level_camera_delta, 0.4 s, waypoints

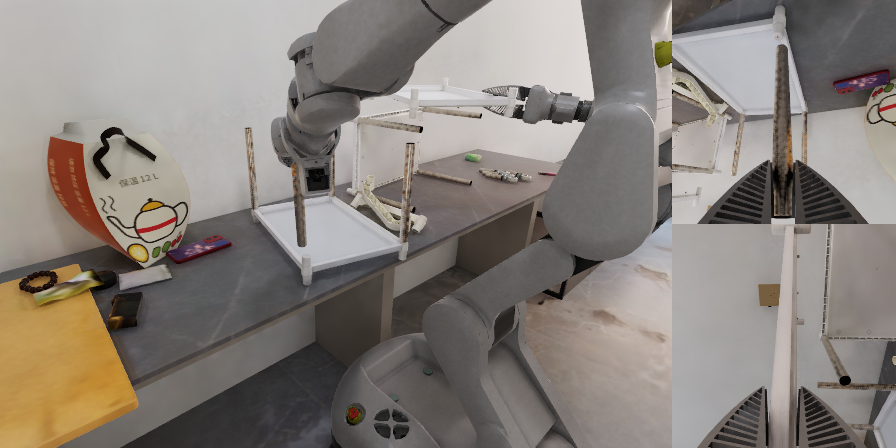R 443 114 1222, -85 -9 51, -7 100 4, 29. L -73 181 739, -18 46 87, -97 5 -23, 19. Camera 503, 0 39 92, 100 0 0

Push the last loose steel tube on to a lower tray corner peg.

R500500500500500500471 L500523497499505507493
